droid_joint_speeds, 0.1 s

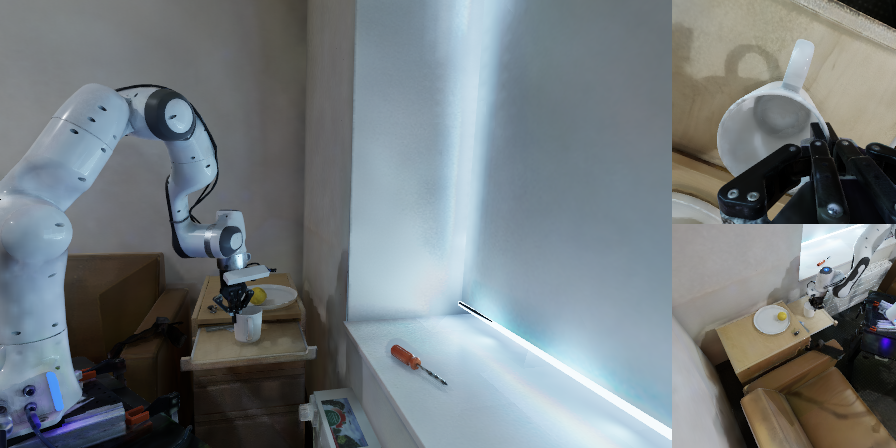R joints -3 33 12 -124 -21 159 -49, 548 115 86, 5 -2 -100, -96 27 -5, 6. Camera -208 -849 550, 79 60 -13, 61 -79 2

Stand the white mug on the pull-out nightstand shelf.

[0.00, 0.00, 0.00, 0.00, 0.00, 0.00, 0.00, 1.00]
